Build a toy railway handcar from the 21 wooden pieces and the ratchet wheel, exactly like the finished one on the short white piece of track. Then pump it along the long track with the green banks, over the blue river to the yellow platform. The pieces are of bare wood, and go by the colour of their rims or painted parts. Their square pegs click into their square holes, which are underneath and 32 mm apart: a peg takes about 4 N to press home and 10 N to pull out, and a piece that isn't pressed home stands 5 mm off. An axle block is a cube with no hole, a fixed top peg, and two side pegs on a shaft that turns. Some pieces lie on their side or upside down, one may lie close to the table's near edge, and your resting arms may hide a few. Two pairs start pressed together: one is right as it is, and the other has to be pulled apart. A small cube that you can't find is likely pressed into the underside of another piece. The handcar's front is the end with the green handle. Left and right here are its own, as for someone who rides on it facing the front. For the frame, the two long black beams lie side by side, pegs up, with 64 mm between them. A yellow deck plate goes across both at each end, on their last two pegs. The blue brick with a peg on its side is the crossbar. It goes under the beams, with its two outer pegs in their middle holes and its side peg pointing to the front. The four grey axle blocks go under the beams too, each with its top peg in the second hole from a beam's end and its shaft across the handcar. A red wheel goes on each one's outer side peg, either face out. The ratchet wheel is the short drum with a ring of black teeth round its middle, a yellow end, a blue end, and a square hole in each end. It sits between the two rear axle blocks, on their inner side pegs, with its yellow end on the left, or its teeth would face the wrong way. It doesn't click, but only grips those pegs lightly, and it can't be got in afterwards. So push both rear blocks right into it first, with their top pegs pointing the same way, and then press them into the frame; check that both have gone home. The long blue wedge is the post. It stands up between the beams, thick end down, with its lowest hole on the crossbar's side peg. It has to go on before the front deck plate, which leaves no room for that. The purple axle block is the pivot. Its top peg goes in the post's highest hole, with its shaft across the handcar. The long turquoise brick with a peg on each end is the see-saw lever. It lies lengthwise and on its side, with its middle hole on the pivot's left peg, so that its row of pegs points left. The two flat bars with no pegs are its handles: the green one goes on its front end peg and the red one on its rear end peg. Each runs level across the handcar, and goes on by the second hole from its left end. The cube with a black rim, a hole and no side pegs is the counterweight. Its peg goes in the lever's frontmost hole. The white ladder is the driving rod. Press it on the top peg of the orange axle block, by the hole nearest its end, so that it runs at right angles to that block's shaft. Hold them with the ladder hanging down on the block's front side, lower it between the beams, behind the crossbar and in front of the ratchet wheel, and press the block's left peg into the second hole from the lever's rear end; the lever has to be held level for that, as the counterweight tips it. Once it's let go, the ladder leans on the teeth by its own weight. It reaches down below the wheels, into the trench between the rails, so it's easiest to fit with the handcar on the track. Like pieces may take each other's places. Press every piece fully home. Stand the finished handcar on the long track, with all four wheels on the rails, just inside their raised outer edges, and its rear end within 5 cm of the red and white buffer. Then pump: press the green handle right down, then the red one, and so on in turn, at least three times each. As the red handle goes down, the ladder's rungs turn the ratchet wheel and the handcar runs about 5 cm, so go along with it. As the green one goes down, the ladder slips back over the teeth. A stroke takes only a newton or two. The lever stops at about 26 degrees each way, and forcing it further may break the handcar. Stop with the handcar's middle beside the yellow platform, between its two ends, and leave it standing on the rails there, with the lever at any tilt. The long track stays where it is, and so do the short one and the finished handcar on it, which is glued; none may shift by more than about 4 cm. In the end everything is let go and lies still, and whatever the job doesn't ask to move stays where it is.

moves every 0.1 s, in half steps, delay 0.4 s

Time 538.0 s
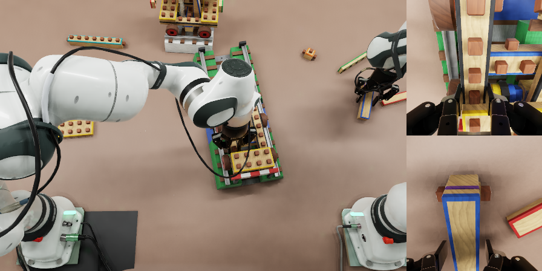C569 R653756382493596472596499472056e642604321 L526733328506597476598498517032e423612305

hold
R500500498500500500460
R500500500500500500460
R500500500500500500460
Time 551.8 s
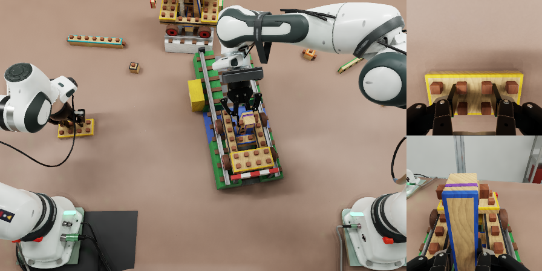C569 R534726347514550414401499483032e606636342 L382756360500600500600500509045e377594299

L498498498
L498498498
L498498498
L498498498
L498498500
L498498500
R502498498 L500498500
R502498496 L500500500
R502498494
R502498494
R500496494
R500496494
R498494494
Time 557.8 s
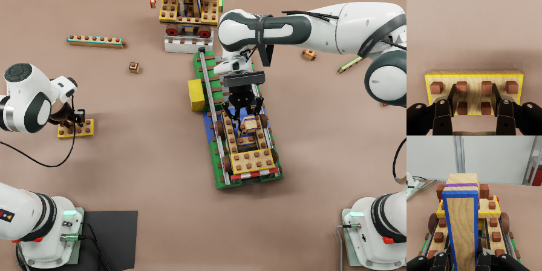C569 R535726343514549414401499484032e608633341 L382756360500600500600500509045e377594298

hold
hold
R500502494
R500502490
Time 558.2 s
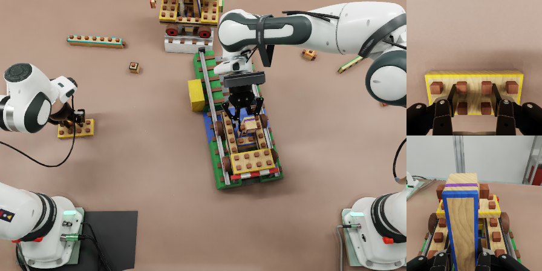C569 R535726343513550414401499484032e608633340 L382756360500600500600500509045e377594298

R500502486496498498490
R500502480494496498490
R500504478492496498490
R500504476490496498490
R500504478488496498490
R498504482488496498490
R498504486488496498490
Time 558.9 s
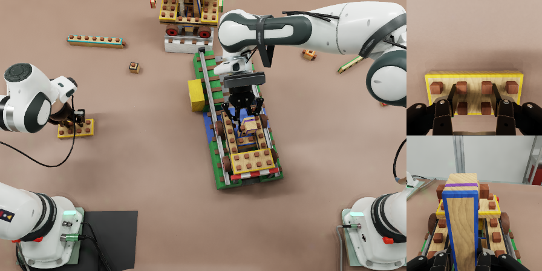C569 R535726342514550414401499484032e608632340 L382756360500600500600500509045e377594298

R498504486488496498490
R498504486488496498490
R498504486488496498490
R498504490490498498490
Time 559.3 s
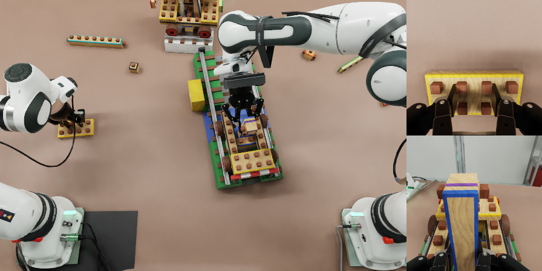C569 R536726341514549414401499483032e608632340 L382756360500600500600500509045e377594298

R498504496494498498490
R498504498496500498490
R500504502498500500490
R500504504502500500490
R500504504
R500504504
R500504504
R500504504
R500504504
R500504504
R500504504
R500504504
R500504504
R500504504
R500504504
R500504504
R500504504
R500504504
R500504504504500500518
R500504504504500500518
R500504504504500500518
R502500504502500500510
R502492508
R502488512
R502488512
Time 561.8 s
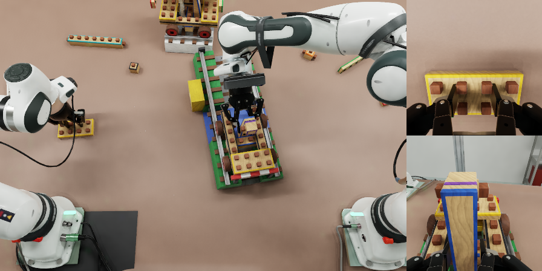C569 R535727341514550414401499484045e608632340 L382756360500600500600500509045e377594298

R502490510
R502492508
R502496504
hold
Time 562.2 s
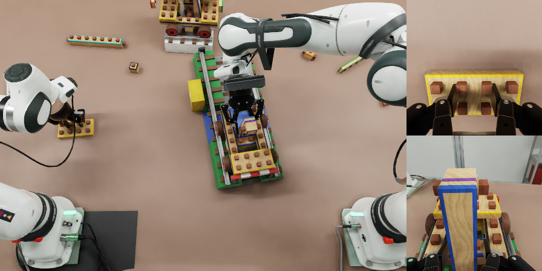C569 R535727341513550414401499484050e608632340 L382756360500600500600500509045e377594298

R498490514 L500470502
R494482526496498498500 L502442504
R492472544 L518410504
R488470558500502498500 L534384504
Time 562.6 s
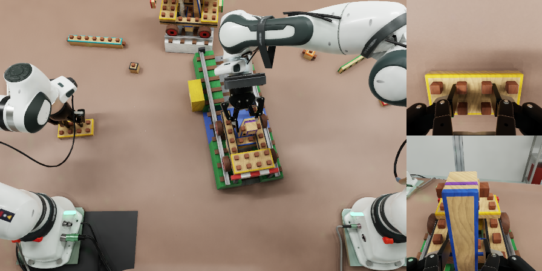C569 R536726342513551415401499484050e608631340 L382756360500600500600500509045e377594298

R502468566516516484500 L562368502
R520468570532528472500 L588364500
R544462560546544460500 L606366496
R562454552558554456500 L614370496
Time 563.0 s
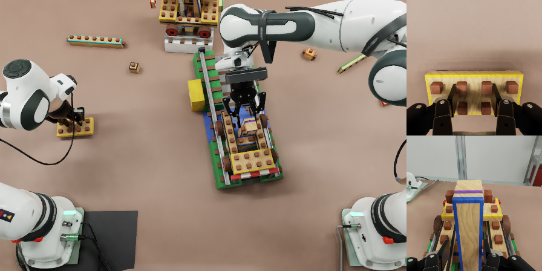C569 R537721345514550415401499483050e608631340 L383751360500600499600500509045e375593292

R578448540562562456506 L624384496
R592448530564568456506 L630394498500498500490
R598450522562574460506 L640418498
R598456520560578466500 L646436498
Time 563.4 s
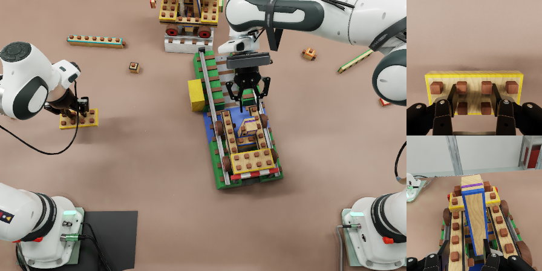C569 R539717357510560421401512497050e611627337 L395734360500600500600500509045e370591274

R596460520556582472500 L652458498496496502490
R592462522554586478500 L658478500496496504490
R588460524550590486500 L662494504494496504490
R586458524550592494500 L668506506492496504490
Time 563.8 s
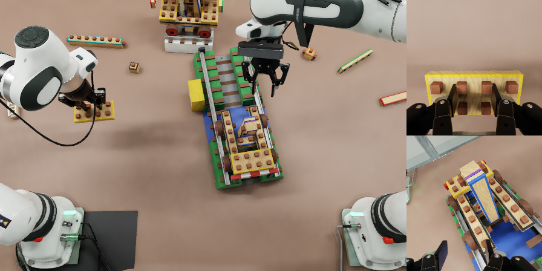C569 R550707366502581441409526533056e619608321 L415719360501600502600499510045e369592266

R582456524546594502500 L672512508490496504490
R580452524544596508500 L674512508490496504490
R580452526542598516500 L674512508492496504490
R578450528540598522500 L674510508492498504490
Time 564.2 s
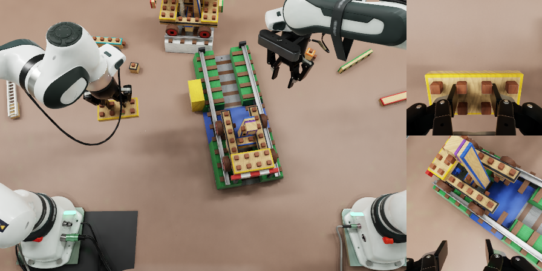C569 R563701373494594467433521572056e627596299 L436714359501600504599498511045e373592270

R578450528536594528500 L672508508494498504490
R578450528534592532500 L670508510494498506490
R572452526530584534500 L668508512496498506490
R566456524526578536500 L670508512496498506490
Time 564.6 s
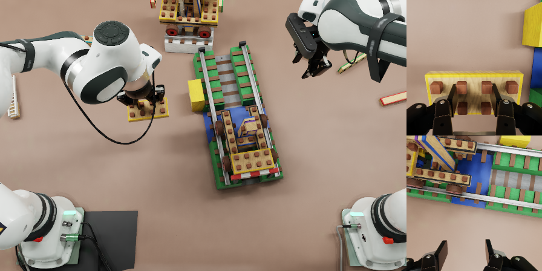C569 R575693379484599495471500596056e633591278 L460714359502600503599498514045e384592282

R558460520522568534500 L670508512496498506490
R552464518520560534500 L672510512496498506490
R544466516516552532500e518516444 L672510512496498506490
R538470514514546532500 L674510512498498506490
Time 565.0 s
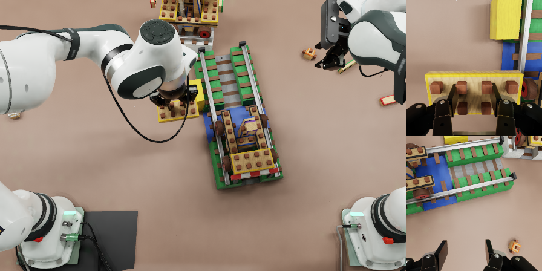C569 R586686386474594521513482598056e636593261 L484714358502600502599498515045e395595293

R524476508508534524500 L674512512
R506484500504522518500 L676514512
R494488496502514514500 L632538514
R488490494502512512500 L590560516
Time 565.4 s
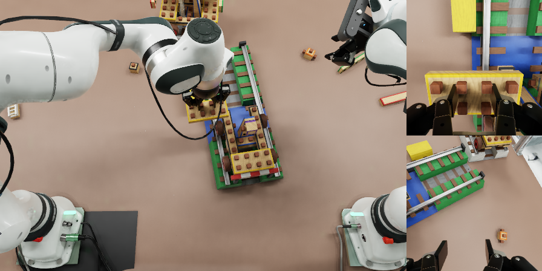C569 R594682389469587537540477588056e637595253 L507714358501600501599498516045e408602303

R490490494502510512500 L546556518
R490490494502510510500 L520538518
R492492494502508508500 L510514516
R496494494502504506500 L508498514
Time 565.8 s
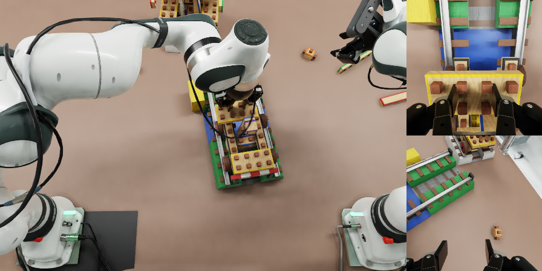C569 R598681391468585542548477584056e638595250 L529715357501600501599499516045e421613310

R498496496 L508494510
L506498508
L504502504
L504506500
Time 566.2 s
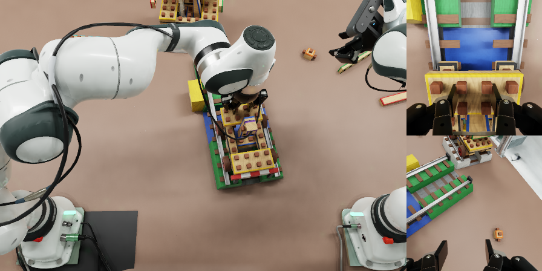C569 R596680390467584544552478582056e638596249 L532722358500600500599500517045e426618313

L506508500
L504506500
L502504500
hold
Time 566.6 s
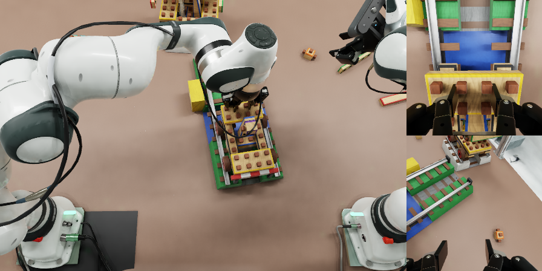C569 R596679390466583544553478582056e639596248 L532720359500600501599500517045e426619313

hold
L498496498
L498496498
L498496498
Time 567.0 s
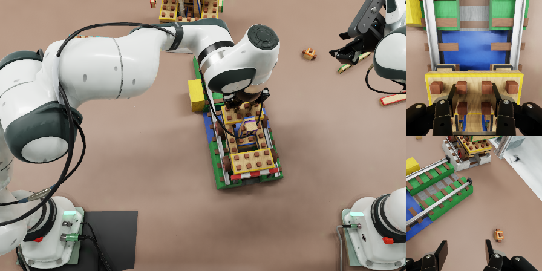C569 R596679390466583544553478582056e639596248 L533722360499600501599501517045e427620313

L498498498
L498498498
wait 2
L496504500
L496508500498500498490
L496512500
L496514500
L496516500
L496516500
L498516500
L498514500
L500514500
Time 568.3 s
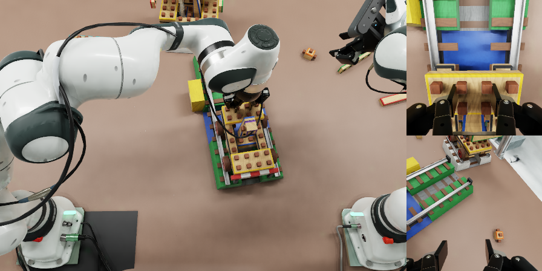C569 R596679390466583544553478582056e639596248 L533722360499600501599501517045e427620313

L500512500
R500498504 L500512500
L502510500
L502508498
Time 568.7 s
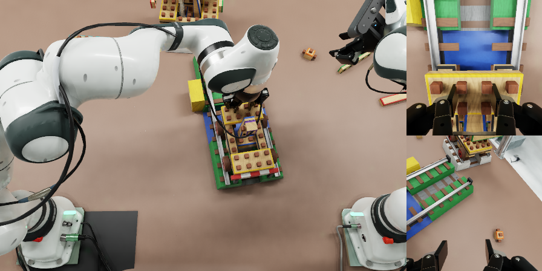C569 R596679390466583544553478582056e639596248 L532722360499600500599501517045e427620314

L502504498
hold
hold
hold
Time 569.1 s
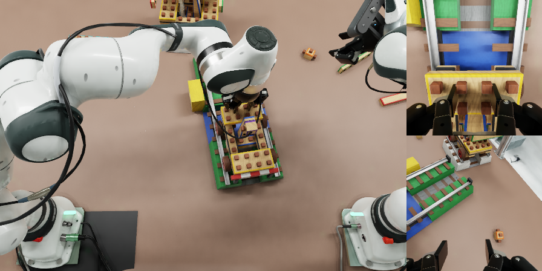C569 R596679390466583544553478582056e639596249 L532723360499600501599501517045e427620314

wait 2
L502498498
L502500498
L502502498
L502502498
L502504498
L502506500
L502508500
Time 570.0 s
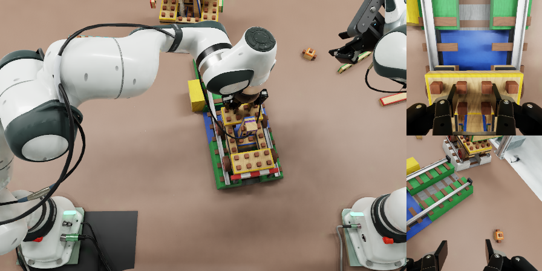C569 R596679390466583544553478582056e639596249 L532724359500600500599500517045e427620314

L502508500
L502510500
L502510500
L502510500
L502512500
L500512500
L500510500
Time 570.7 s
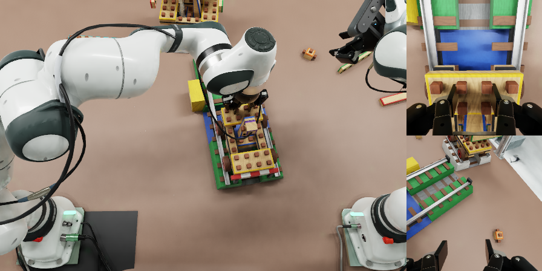C569 R596679390466583544553478582056e639596249 L532724359500600500599500517045e427620314

L500508500
L500506500
L500504500
L500504500
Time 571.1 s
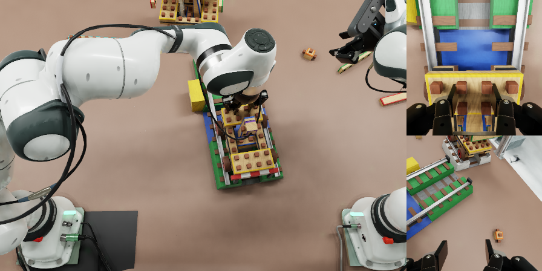C569 R596679390466583544553478582056e639596249 L533725359500600500599500517045e427621314

L500504500
L500504500
L500504500
L500504500
L500504500
L500504500
L500504500
L500504500
L498512496
L494518494502500500490
L490526492504500498490
L488534490
L486536490
L484540490502500500490
L486540490
L486538490498500504490
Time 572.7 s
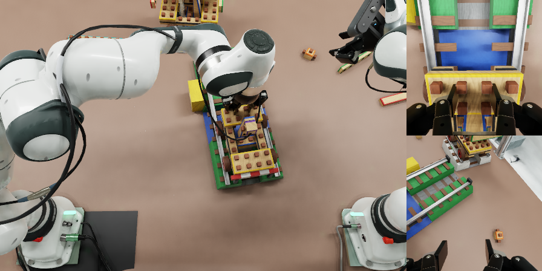C569 R596679390466583544553478582056e639596249 L532726359501600500599499516045e427620314

L488536490496500508490
L490536492496500514490
L490538490496500518490
L490542490496500522490
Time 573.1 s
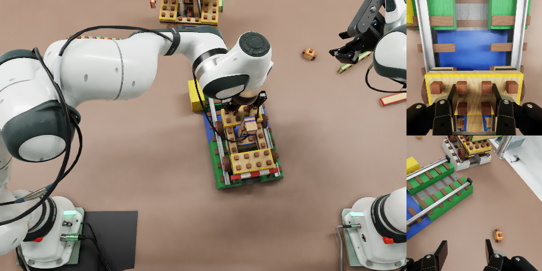C569 R596679390466583544553478582056e639596249 L532726359503600502599497516045e426619314

L490542490496500522490
L490546492494500520490
L490546492492500512490
L488546492492500506490
L488542492494500504490
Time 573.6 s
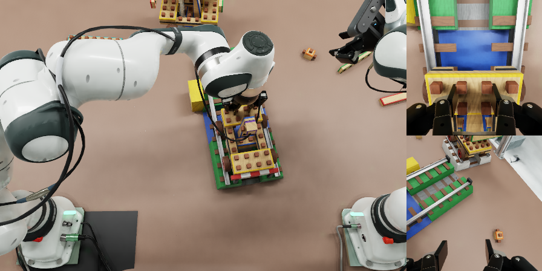C569 R596679390466583544553478582056e639596249 L532726359500600501599499516045e427620314

L490536492496500502490
L492528494496500500490
L496520496498500498490
L498514496
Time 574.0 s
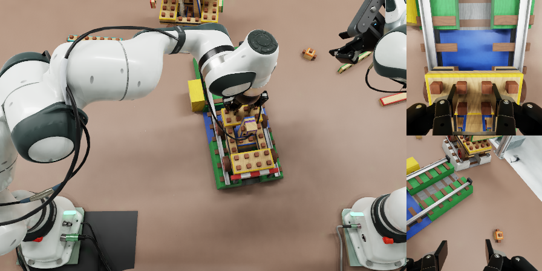C569 R596679390466583544553478582056e639596249 L533726359498600500599502516045e429622314

L498510498
L498510498
L498512498
L498512498
L498512498
L498512498
L498512498
L498512498
L498512498
L498512498
L498512498
L498512498
L498512498
L498512498
L500508498
L500502500500500500490
L500502500500500500514
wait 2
L500502498500500500496
L500500500500500500491
L500500500500500500492
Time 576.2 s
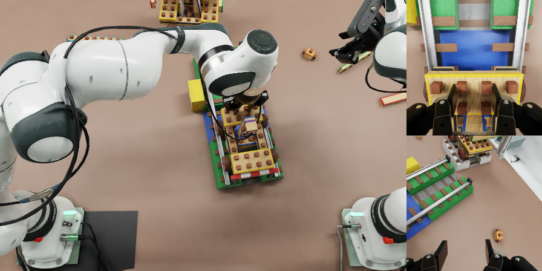C569 R596679390466583544553478582056e639596249 L533726360499600500599501516048e428621314

L496502498
L496502498
L496502498
L496502498
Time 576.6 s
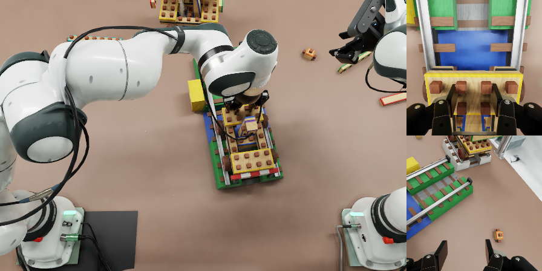C569 R596679390466583544553478582056e639596249 L533726360500600501599500516048e428621314

L496502498
L496502498
L496502498
L496502498
L496502498
L496502498
L496502498
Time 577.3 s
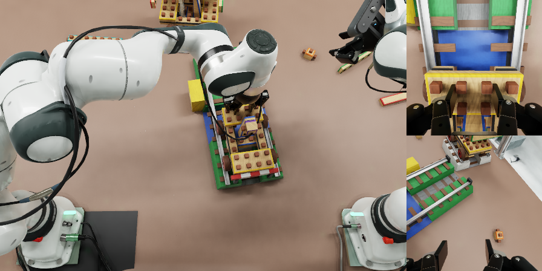C569 R596679390466583544553478582056e639596249 L533726360500600500599500516049e428621314

L496502498
L496502498
L496502498
L496502498
L496502498
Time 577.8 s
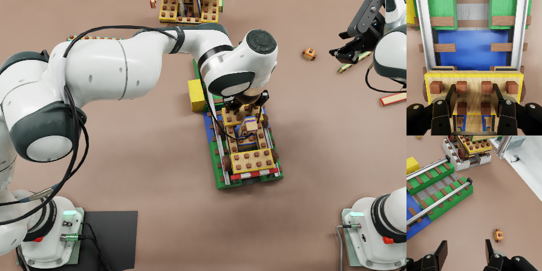C569 R596679390466583544553478582056e639596249 L533726360499600500599500516049e428621314

L496502498
L496502498
L496502498
L496502498
L498502498
L496502498
L498502498
L498498498
L498494498
L498486498
L498476498
L498466498
L500456500
L502456504
L504456508
L504458510
L506458512
L506460512
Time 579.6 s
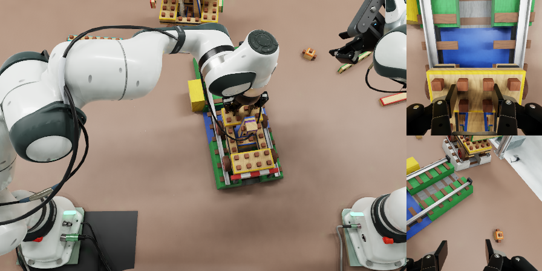C569 R596679390466583544553478582056e639596249 L532726358498600499599502516049e428621314

L506462512
L504472508
L502486504
hold
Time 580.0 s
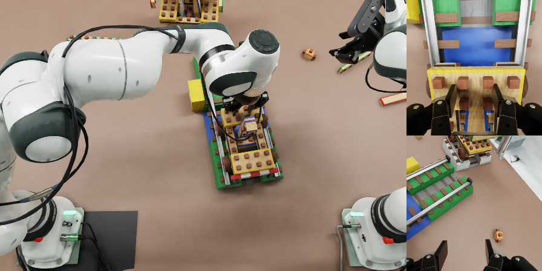C569 R596679390466583544553478582056e639596249 L532724358497600499599503515049e428621314

L502508498
L502510498
L502510498
L502510498
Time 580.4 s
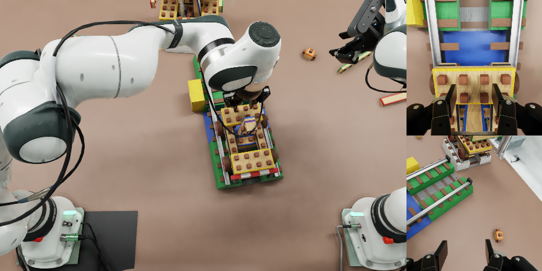C569 R596679390466583544553478582056e639596249 L533719360499600501599501516049e427619313

L502510498
L504508500
L504504500
L506502500
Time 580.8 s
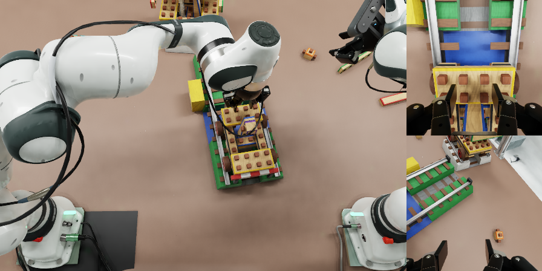C569 R596679390466583544553478582056e639596249 L532719360499600501599501516049e427619313

L506500502
L506498502
L504498502
L504498502
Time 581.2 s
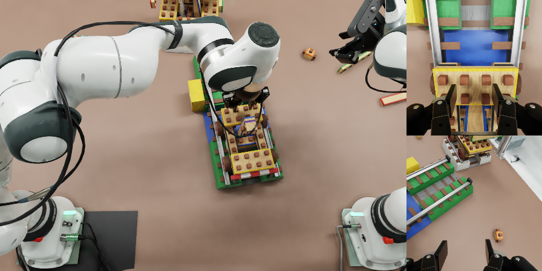C569 R596679390466583544553478582056e639596249 L532720359498600500599502517049e427620313

hold
hold
hold
R478516484492492490460 L474490502498500500506
